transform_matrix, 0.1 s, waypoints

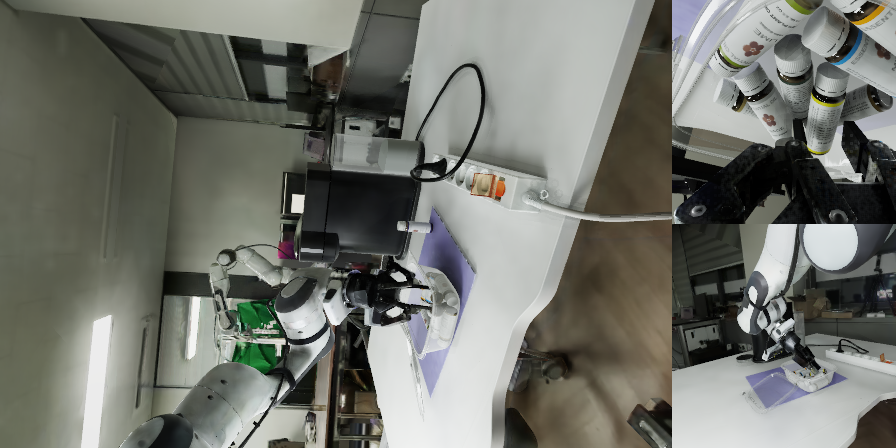R 594 -45 50, -59 -38 -71, 61 -79 -9, 34. Camera 26 -475 310, 89 45 -10, -6 -11 -99
matrix: 0.529 0.608 -0.592 0.594 0.485 -0.789 -0.377 -0.045 -0.696 -0.088 -0.713 0.050; gripper: 0.034

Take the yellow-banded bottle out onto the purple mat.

matrix: 0.546 0.614 -0.570 0.592 0.488 -0.786 -0.380 -0.048 -0.682 -0.071 -0.728 0.039; gripper: 0.025
